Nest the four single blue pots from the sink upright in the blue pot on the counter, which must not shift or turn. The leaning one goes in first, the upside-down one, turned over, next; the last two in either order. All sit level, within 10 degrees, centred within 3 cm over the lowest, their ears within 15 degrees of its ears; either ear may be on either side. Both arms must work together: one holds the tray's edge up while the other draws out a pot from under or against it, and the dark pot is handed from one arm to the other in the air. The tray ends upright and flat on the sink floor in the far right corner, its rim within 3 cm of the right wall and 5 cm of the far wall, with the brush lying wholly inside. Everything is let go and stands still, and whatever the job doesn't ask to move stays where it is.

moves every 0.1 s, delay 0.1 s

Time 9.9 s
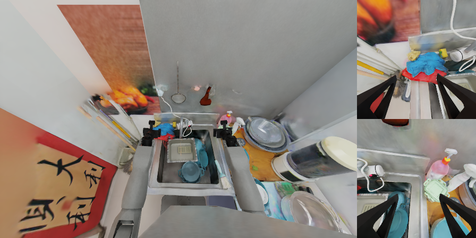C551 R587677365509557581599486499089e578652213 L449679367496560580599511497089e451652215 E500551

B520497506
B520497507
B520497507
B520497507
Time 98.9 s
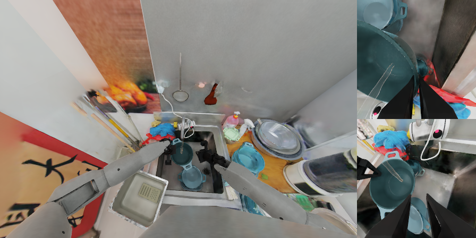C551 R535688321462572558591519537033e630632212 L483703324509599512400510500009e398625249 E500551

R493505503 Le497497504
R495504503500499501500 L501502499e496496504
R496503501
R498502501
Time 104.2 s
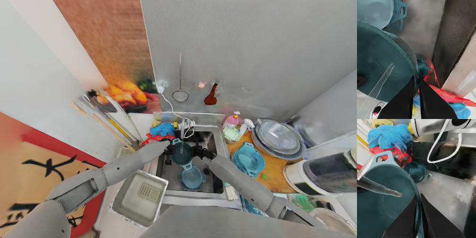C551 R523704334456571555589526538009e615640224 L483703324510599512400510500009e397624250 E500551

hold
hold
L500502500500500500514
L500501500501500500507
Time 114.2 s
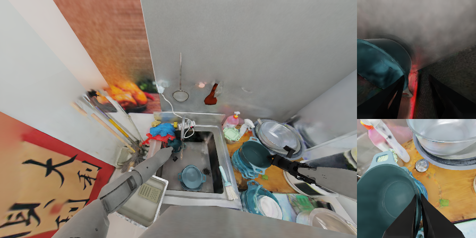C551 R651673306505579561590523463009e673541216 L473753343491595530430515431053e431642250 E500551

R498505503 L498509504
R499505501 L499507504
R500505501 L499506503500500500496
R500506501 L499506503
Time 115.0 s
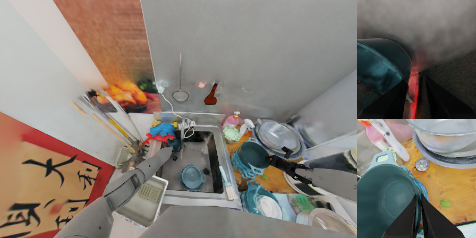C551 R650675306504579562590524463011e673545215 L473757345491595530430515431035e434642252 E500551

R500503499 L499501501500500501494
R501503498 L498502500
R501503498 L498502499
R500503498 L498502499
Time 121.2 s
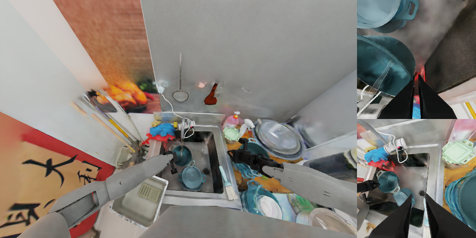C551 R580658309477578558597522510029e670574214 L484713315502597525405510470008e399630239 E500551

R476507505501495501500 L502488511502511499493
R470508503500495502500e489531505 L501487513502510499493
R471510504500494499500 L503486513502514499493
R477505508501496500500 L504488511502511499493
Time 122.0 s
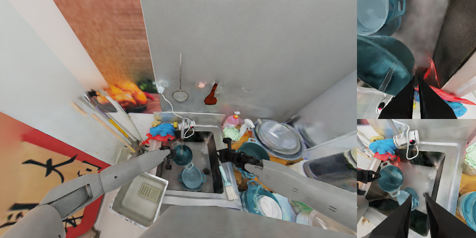C551 R562665312470578555595520523029e660596217 L483706321511596525401511504008e394623246 E500551

R472516509501496501500 L501483515503512499493
R474516510501497501500 L502486511502511499493
R475517510500497500500 L504492506501507499493
R474516510500497500500 L504495503
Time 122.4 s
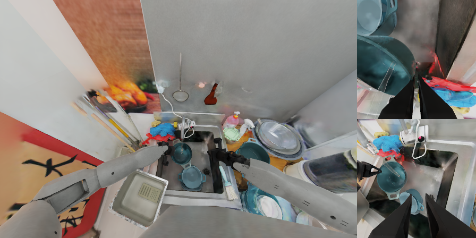C551 R551671315467578553594521529029e653608220 L482701326515596525402510520008e391619249 E500551

R473516510500497500500 L504498501
R474517509500497500500 L504498501
R474517509501497501505 L504498501
R476515509501497501505 L504497501
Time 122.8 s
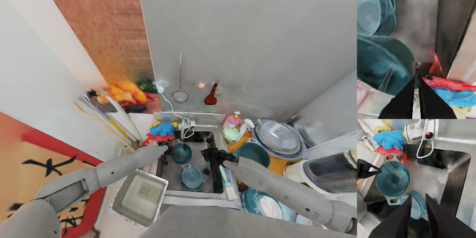C551 R542678318465578552592520532030e645617224 L482701326515596525403510521008e391618250 E500551

R484510506 L503498501e498496506
R487508506500498500500 L503498501e498496506
R488508505 L501498504
R490509505 L499500502
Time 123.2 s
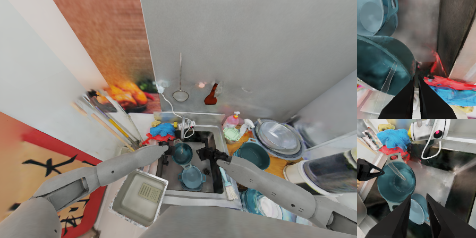C551 R535682320463577551591521535033e640622227 L484700326516595525403511522008e391618251 E500551

R489507503500498500500 L499503498
R492505502 L500504497
R495504503 L500503498
R495504504
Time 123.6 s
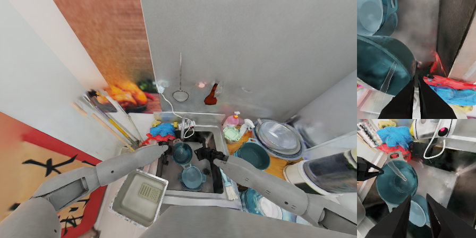C551 R532684321462578550591521537033e637624228 L483700326516596525403510522008e390617251 E500551

R493506502
R492506501
R494505501500499500500
R497503502
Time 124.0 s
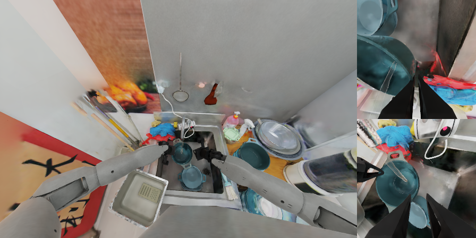C551 R530685322462578550591521537033e635626229 L483700326516595525403510522008e390617252 E500551

R499501502 Le498498504
Le498498504
L499500502
L499500502
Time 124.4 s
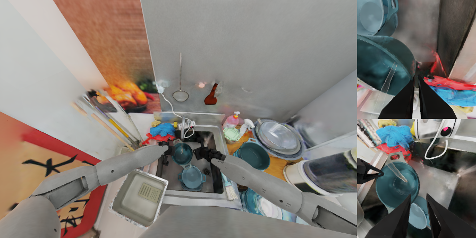C551 R530685322462578550591520537033e635626229 L483700326516595525403511522008e390617252 E500551

hold
R500502499 L500502499
L500502499
hold
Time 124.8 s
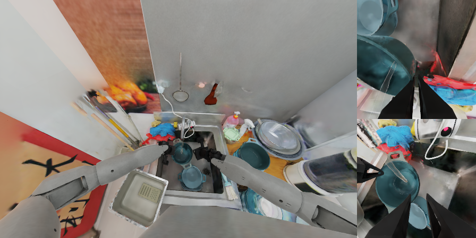C551 R530686322462578550591520537033e635626230 L483700326516595525403511522008e390616252 E500551

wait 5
R496510505500501501500
R492518510499502501500
R487525513499503502500
R484522514500503503500
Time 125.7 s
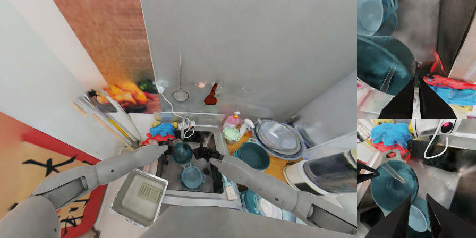C551 R529690325462578550591521536033e632628230 L483700326516595525403511522008e390616252 E500551

R489515510
R492512509
R493512509
R494511510500501501500
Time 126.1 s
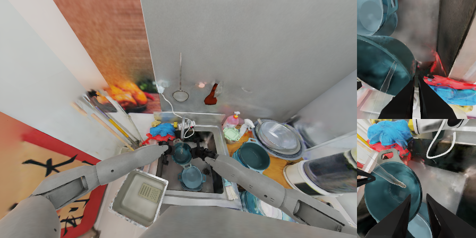C551 R525697328462577551591523534033e627632232 L483700326516595525403511522008e390616252 E500551

R494508508
R494506505
R495506505
R496506505
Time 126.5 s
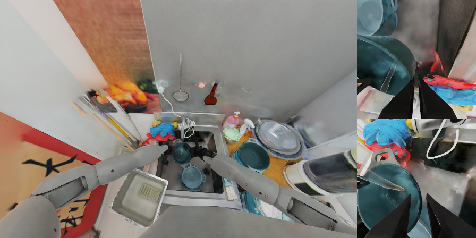C551 R523700330462577551591524533033e624633234 L483700326516595525403511522008e390616252 E500551

R496506505
R496505505
R497505505
R497502503500500500489
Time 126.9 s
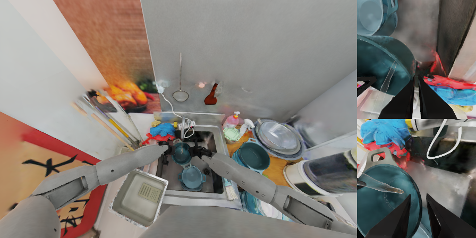C551 R522702332462577551591524533033e622634235 L483700326516595525403511522008e390616252 E500551

R498501502500500500489
R499500501500500500484
R499500501500501500491
R499501501500501500495
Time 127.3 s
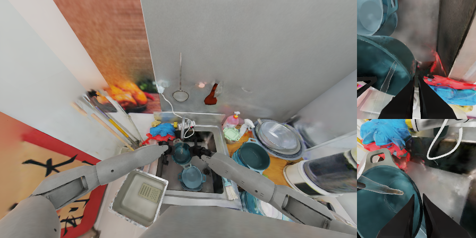C551 R522703332461577551591524533015e621634235 L483700326516595525403511522008e390616252 E500551

hold
hold
hold
R500501500500500500494
R500501500500500500494
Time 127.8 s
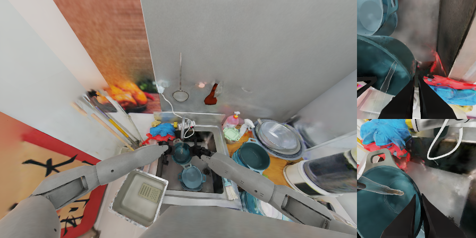C551 R521703332462577551591524533010e621635235 L483700326516595525403511522008e390616252 E500551

hold
hold
hold
R500501500500500500492
R500501500500500500492
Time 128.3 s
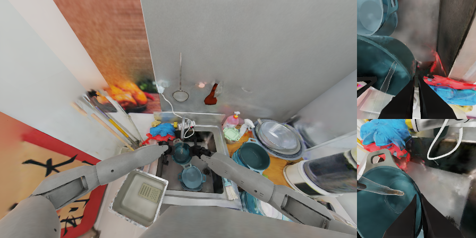C551 R521703333462577551592524532009e621635235 L483700326516595525403511522008e390616252 E500551

R500501499500499500492
hold
hold
hold
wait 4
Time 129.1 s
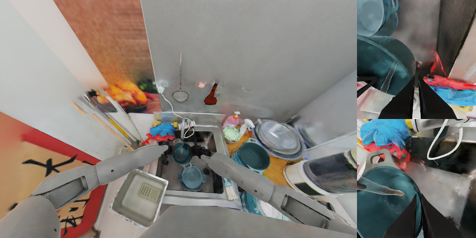C551 R521703333462577551591524533008e621635235 L484700326516595525403511521008e390616252 E500551

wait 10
L500501500500500500508
hold
hold
hold
hold
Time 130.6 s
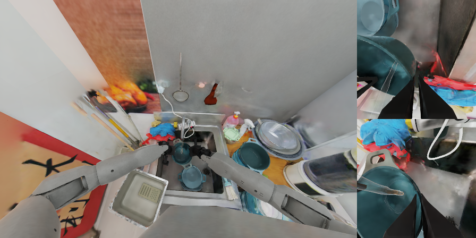C551 R521703333462577551591524533008e621635235 L484700326517595525403511522008e390616252 E500551

L500501501500500500514
L500501501500500500508
hold
R498499503 L500502500
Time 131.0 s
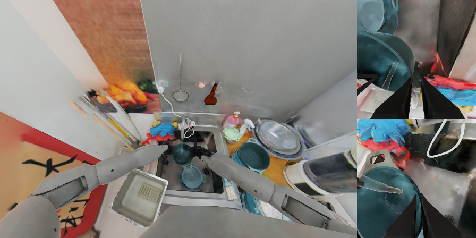C551 R522704331462578550591523534008e621635235 L484700326517596525403511522018e390616253 E500551

R499498503 L500503499
R500499502 L500503499
R500499502 L500502499
L499501499500499500511
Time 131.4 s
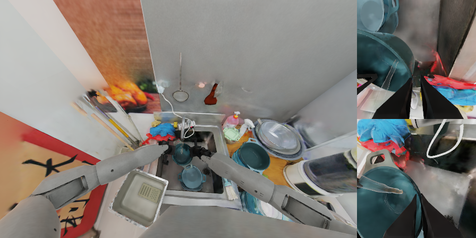C551 R522704332462578550592523533008e621634235 L484700326517595525403511522016e390616253 E500551

L500500499500499500512
L499495498500500500514
L498489497500500500507
R501500500 L495482495
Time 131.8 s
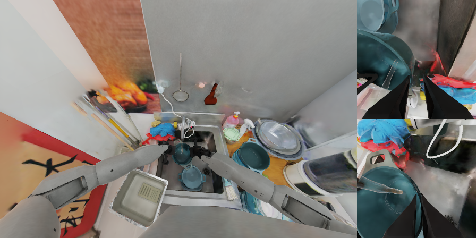C551 R522704332462578550592523533008e621634235 L484698326516595525403511521032e389616252 E500551

R502500501 L493478494500499499500
R511496501 L491478493499495498500
R520492501 L488480492499491497500
R531488502499500498492 L488486493499489496500
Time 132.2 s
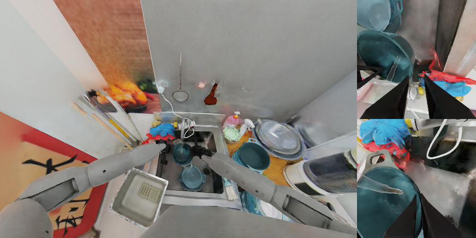C551 R523702332461577551591524533008e623633235 L481689325517595526402513517033e385613250 E500551

R538488503499500497492 L488493489497488495500
R535488501 L489496490497489496500
R534488501499499498492 L489496491498489496500
R534488500 L490494493498489495500
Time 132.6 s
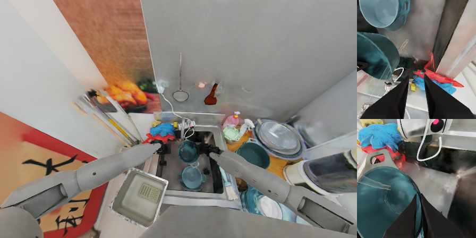C551 R536696334463578550592522533008e632627234 L477685322519594527402520501033e381610246 E500551

R535487500 L489494492498488495500
R525491500 L492498494498493498500
R526491499499501498492 L493498493498493498500
R528488497 L492496494498490496500
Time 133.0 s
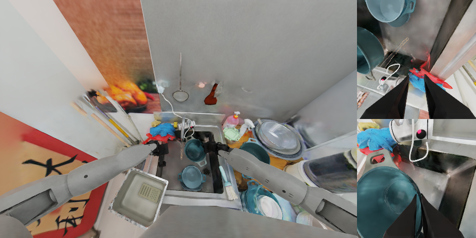C551 R548690335465579550592520533008e640620232 L474683320520594528404524487033e377608242 E500551

R530482497499501499492 L491494493498488495500
R526490498 L490498493498493497500
R527489499500502498492 L491498493498493497500
R526486495499503499492 L491496492498490496500
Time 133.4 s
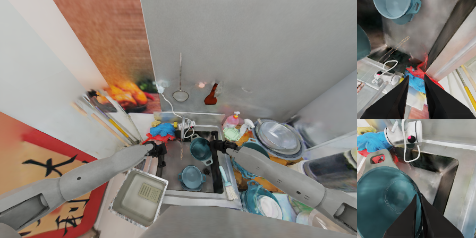C551 R558684335467580550593519531008e647613230 L471681318522593528408529474033e375606239 E500551

R528480493499503500492 L490495491498488495500
R525488497500503498492 L491499492498493497500
R526489497500503498492 L491500491498493497500
R525484496500504500492 L490498491498490496500
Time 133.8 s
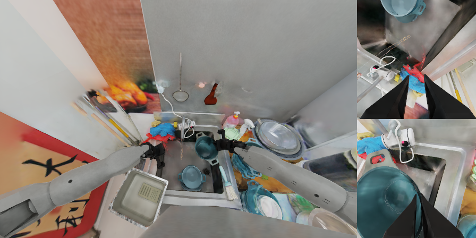C551 R567677334470580552594519527008e653606227 L468679316523593529414534462033e372603235 E500551

R527478493499504501492 L489497488497488495500
R525487496500503499492 L490501490497493498500
R525488497500503498492 L490500491498493497500
R525484496499504499492 L490498490497491495500
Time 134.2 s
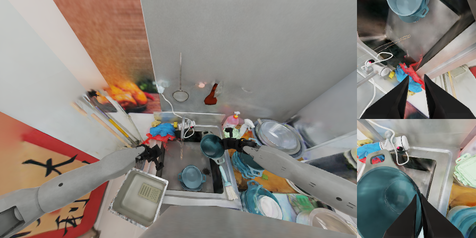C551 R576669333472580553596519522008e659597224 L464678313525592530421537450033e369599231 E500551

R528479494499505500492 L488498486496489495500
R526487497500504498492 L487502489497492498500
R527487497500503498492 L489501490498492497500
R525485494499504500492 L490498489498490496500
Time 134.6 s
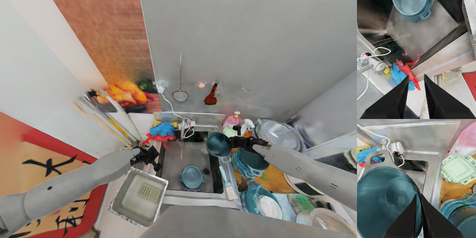C551 R585662332475580555597519516008e665587222 L460677309526592530431540440033e366595227 E500551

R528480493499504500492 L488498486497489495500
R526488496500503498492 L489500490497493497500
R527490495500505498492 L489500490497493497500
R528491489500507500492 L489498489497490496500
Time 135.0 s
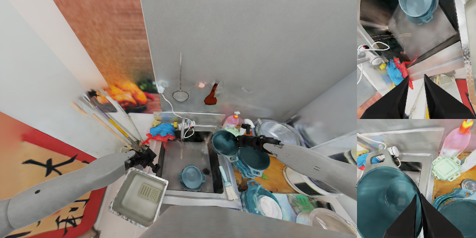C551 R594655331478580556598519511008e669574219 L457676306528591531441541430033e363590223 E500551

R532491485499508500492 L488498487497488495500
R541493485499509498492 L483500485496489496500
R540495485500511498492 L484499486496489495500
R538498481499511498492 L485498486496489495500
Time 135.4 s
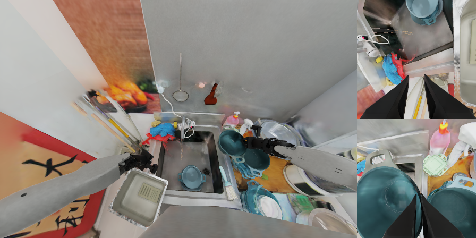C551 R605650326484579559598521499008e672559217 L453674302530590532456543421033e360584220 E500551

R524501486499506498492 L490500490498493498500
R525503485499507499492 L491501490498493498500
R528502484500510500492 L491499490497491496500
R535501479499511499492 L489498486496489495500
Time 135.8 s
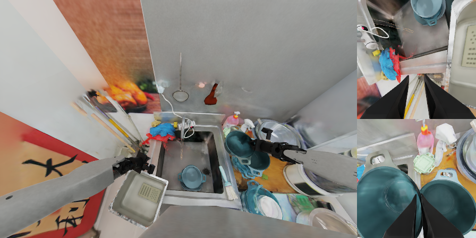C551 R615650321491579560597521486008e673546216 L449673299531589533469543415033e357578218 E500551

R529501486499507498492 L488500490497493498500
R527500488499507499492 L488500490498493497500
R529500487500509500492 L489499489497490496500
R536502481500511499492 L486500484496489495500
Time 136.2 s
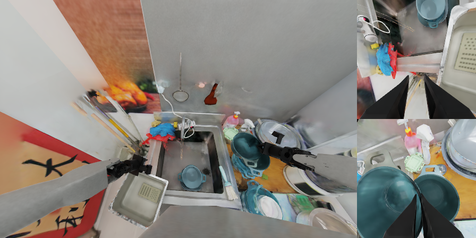C551 R625649315498580560594521474008e673535215 L446672295533588534483541411033e355571216 E500551

R529501487499507498492 L488500489497493498500
R527500492500504499492 L488501488497493497500
R532499493501504499492 L487501486496490495500
R537502488500506499492 L486502482495489494500
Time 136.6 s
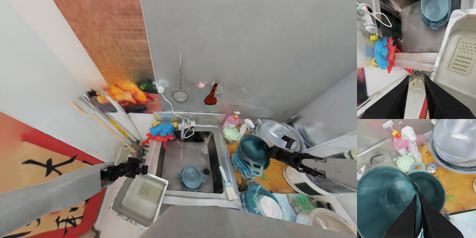C551 R634650309503580560592522466008e672527214 L441671292533587536497539408033e354563215 E500551

R543503488499505497492 L478503478494488494500
R538502493e498492490 L476502477494485492500
R524500498e500499490 L472503473493484492500
R512499501 L471504473493484493500
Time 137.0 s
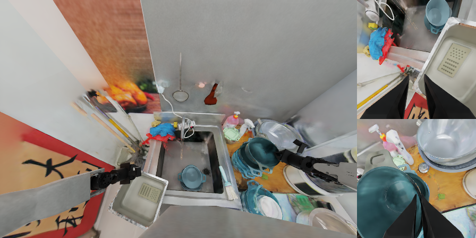C551 R648651304508581559590520461008e671522212 L434671284537586536519531407033e353551214 E500551

R503498505 L472503474493484492500
R500500502 L472503475493484492500
L470503476493484492500
L471503477494484492500e502474505
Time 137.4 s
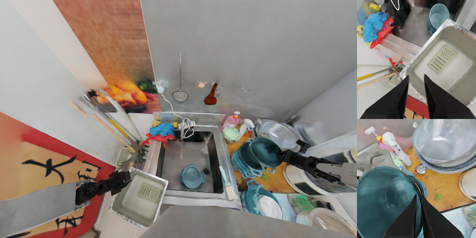C551 R650651305509580559590519460008e671522210 L425672274540584536543517412033e353539213 E500551

Re501506493 L471503477494484492500e503477505
Re501507492 L471504472493482491500
R501500502 L470506470492483492500
R500500502 L472507474493484492500
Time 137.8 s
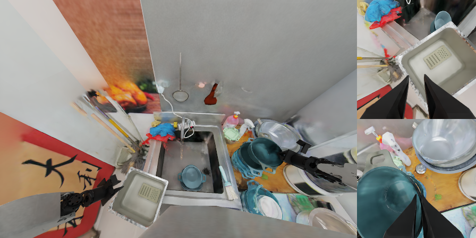C551 R650650305509580559590519461008e671523208 L415672265542582539564503424033e353531214 E500551

R501502499 L476508478493484491500
R501503498 L476511479493484491500
R501503497 L478514477493485491507
R500502499 L480515479494486492507
